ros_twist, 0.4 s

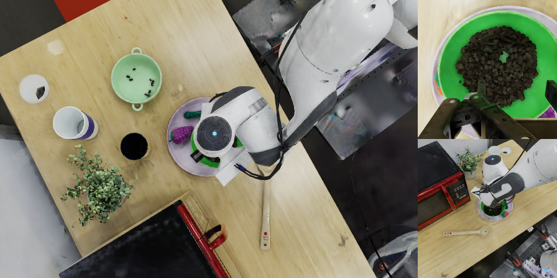R 483 17 95, -1 -1 -100, 100 8 -1, 70. Camera 534 69 1169, -4 -6 -100, -80 60 0

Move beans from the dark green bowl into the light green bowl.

twist: {linear: {x: 0.000, y: 0.000, z: 0.001}, angular: {x: 0.01, y: 0.00, z: -0.02}}
gripper: {position: 0.070}
